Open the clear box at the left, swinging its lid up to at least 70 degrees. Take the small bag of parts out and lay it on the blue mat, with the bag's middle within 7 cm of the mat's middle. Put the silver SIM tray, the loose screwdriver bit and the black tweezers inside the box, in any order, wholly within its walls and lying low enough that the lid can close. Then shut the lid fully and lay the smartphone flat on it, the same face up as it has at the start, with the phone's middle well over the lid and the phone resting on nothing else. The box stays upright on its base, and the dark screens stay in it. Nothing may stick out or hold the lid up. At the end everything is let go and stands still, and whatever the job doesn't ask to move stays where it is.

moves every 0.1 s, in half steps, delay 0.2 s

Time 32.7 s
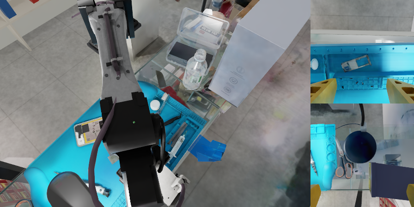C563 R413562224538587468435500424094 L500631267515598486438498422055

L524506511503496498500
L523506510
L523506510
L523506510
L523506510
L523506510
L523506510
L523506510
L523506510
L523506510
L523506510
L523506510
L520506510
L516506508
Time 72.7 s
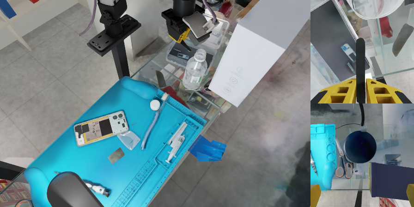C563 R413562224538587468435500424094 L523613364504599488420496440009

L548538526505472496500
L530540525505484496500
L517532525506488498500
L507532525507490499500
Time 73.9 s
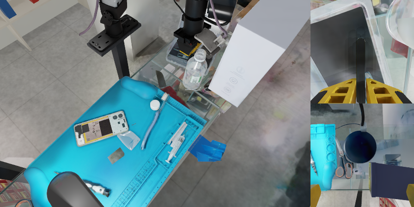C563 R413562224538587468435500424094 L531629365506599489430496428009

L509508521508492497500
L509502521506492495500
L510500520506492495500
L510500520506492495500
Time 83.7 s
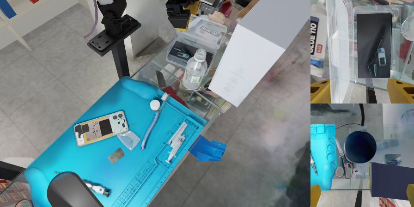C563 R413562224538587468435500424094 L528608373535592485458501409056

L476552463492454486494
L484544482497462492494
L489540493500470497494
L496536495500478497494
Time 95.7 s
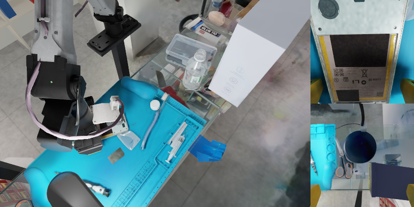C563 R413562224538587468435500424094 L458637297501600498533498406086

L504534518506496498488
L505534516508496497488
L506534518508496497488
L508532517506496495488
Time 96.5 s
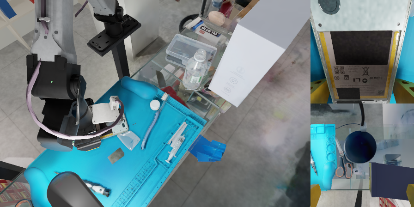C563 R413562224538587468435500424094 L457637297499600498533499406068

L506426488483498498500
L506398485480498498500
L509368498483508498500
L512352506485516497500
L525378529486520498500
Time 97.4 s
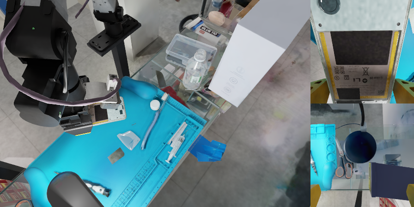C563 R413562224538587468435500424094 L459615303498600493522494403068

L541480572499516498500
L550478586499516498500
L541474565496512498500
L538476564495514497500
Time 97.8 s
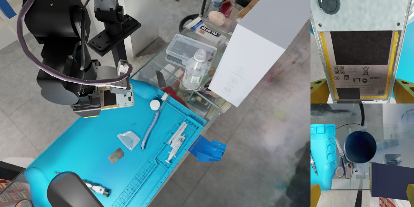C563 R413562224538587468435500424094 L464614315498600496515497401068

L538484574498516497500
L546486588499516498500
L539484566496514498500
L538486567498516497500
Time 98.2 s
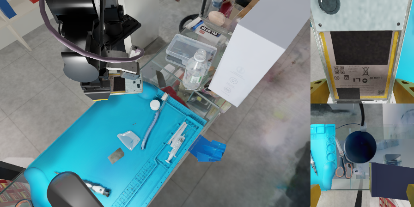C563 R413562224538587468435500424094 L469612323498600496508496400068

L538488574499518498500
L545488587499518498500
L533488568498516497500
L534490565498518497500
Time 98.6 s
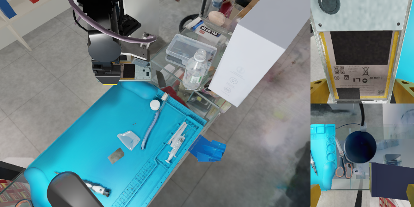C563 R413562224538587468435500424094 L475611334498600496502496400068

L540494573500520497500
L548492584500520497500
L536492566500518497500
L539492559499522496500
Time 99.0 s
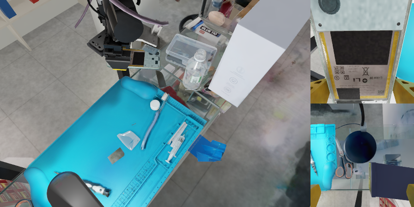C563 R413562224538587468435500424094 L481609344497600496495496400068

L548492564499524496500
L558490574499524496500
L540492557499522496500
L543494548502526496500
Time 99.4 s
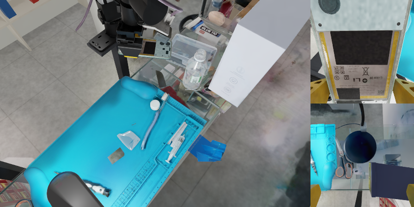C563 R413562224538587468435500424094 L489608354498600496489496401068

L554492546502526496500
L571490551502524496500
L558486535501522494500
L566482522499524493500
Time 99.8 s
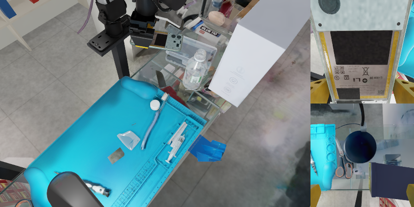C563 R413562224538587468435500424094 L497608362497600497481496402068

L578480518500524490500
L592482520500522490500
L572482517500520490500
L575488515501520489500
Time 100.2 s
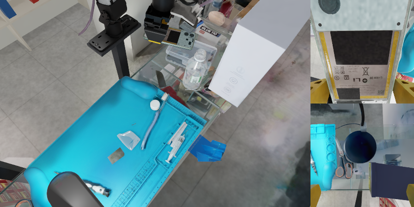C563 R413562224538587468435500424094 L507608365495600498472496404069

L584494513501522489500
L598500515503522490500
L572496514503518490500
L548516516504512492500
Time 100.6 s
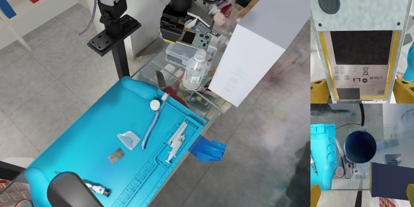C563 R413562224538587468435500424094 L519608366496600497463496407069

L531530516503506495500
L524542521504502499500
L508536527507500502500
L499534524507500502500
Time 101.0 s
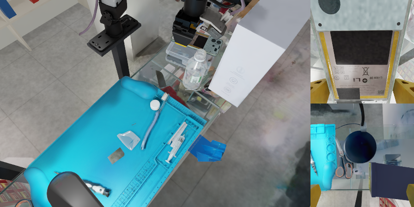C563 R413562224538587468435500424094 L527612366498600497456497410069

L498530520
L498532520
L496528521506498501500
L496524521506498501500
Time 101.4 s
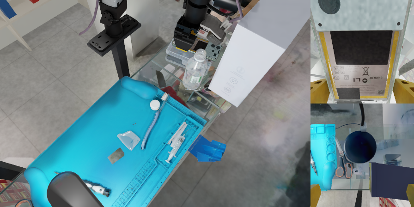C563 R413562224538587468435500424094 L528619367497600498455497411069

L498522520506496501500
L498522520504496499500
L498522520504496499500
L495518519506496501500
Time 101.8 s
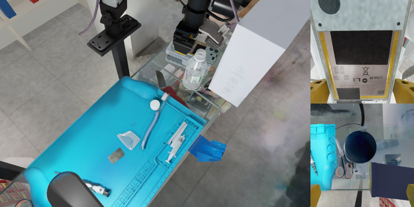C563 R413562224538587468435500424094 L528622367497600498455497411069

L496512518506496501500
L498506520504496499500
L499504518
L498504520
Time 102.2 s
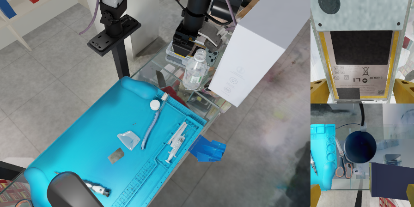C563 R413562224538587468435500424094 L528624367496600498455497411069

L499502518
L496502518
L499502518
L499502518
L499502518
L499502518
L499502518
L497500515
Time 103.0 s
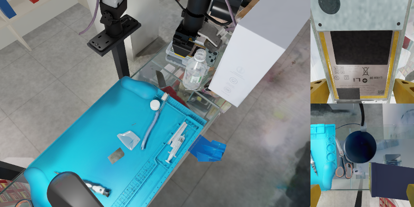C563 R413562224538587468435500424094 L528624367496600498455497411069

L497498512
L495498509
L495498509
L496498508
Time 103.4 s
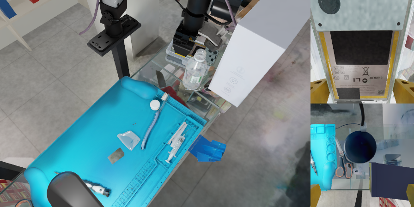C563 R413562224538587468435500424094 L528625368497600499456498410069

L496498508
L496498508
L496498508
L496498508
L495498507
L497498505
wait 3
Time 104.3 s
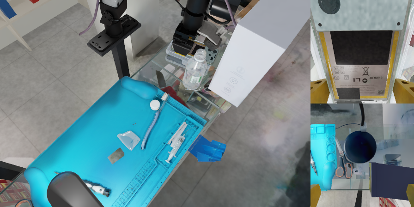C563 R413562224538587468435500424094 L528625369497600500456499410069

hold
L497498500500500500517
L499498498500500500517
L500498497500500500511
hold
L508456494496500495500
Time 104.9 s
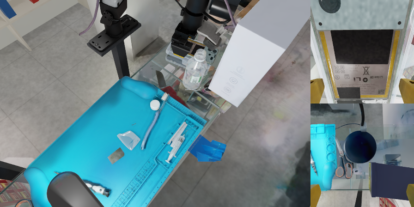C563 R413562224538587468435500424094 L528625369497600500456499410084

L514414492495500491500
L515376490493500485500
L515358490490500480500
L490376503494500489509
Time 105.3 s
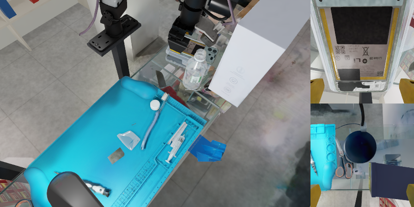C563 R413562224538587468435500424094 L525619371494600502457499410085

L475396510498500497509
L485434504498502497505
L506462495497502492500
L515480490495502491500
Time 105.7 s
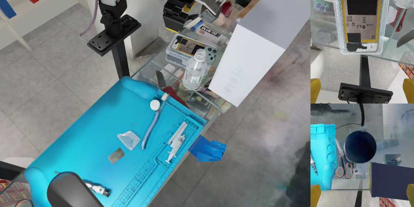C563 R413562224538587468435500424094 L520600373494600502457499410093

L515484490495502494500
L515484490495502494500
L515484490495502494500
L515484490495502494500
L514484489495500494500
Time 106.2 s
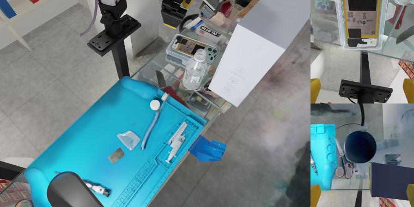C563 R413562224538587468435500424094 L519599373494600502457499410093

L514484489495500494500
L514484489495500494500
L514484489495500494500
L514484489495502494500
L511486491
L507492492
L505496493
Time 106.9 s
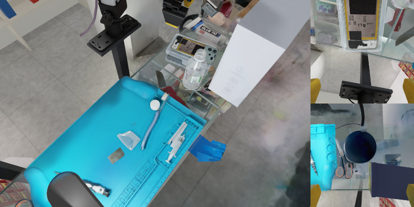C563 R413562224538587468435500424094 L521597373497600501457499410093

L503496495
L503496495
L503496495
L503496495
L503496495
L503496495
L503496495
L502498496
hold
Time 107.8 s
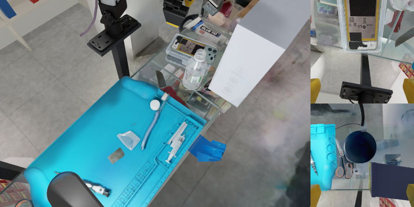C563 R413562224538587468435500424094 L521597373498600501456500410093

hold
hold
hold
hold
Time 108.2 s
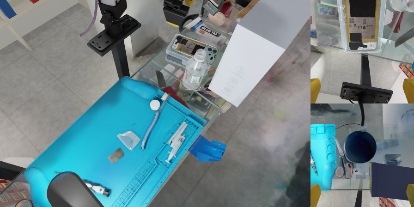C563 R413562224538587468435500424094 L521597373498600501456500410093

hold
hold
hold
hold
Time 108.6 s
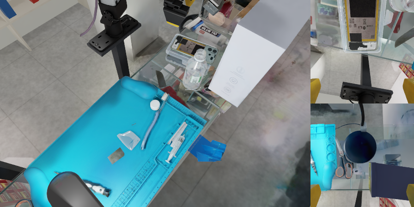C563 R413562224538587468435500424094 L521597373498600501456500410093

hold
hold
hold
hold
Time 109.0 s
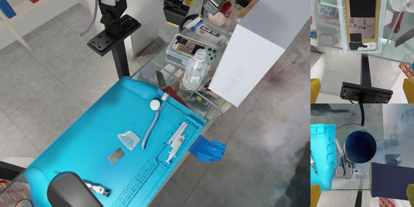C563 R413562224538587468435500424094 L521597373498600500456500410093

done
